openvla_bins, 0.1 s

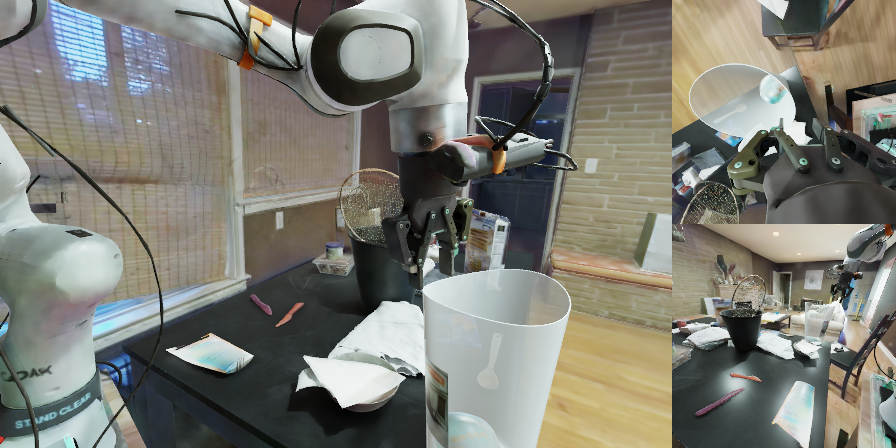R 131 70 446, 11 95 29, -85 24 -47, 55. Camera 530, 2 -98 -21

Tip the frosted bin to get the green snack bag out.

129 128 127 129 126 127 156
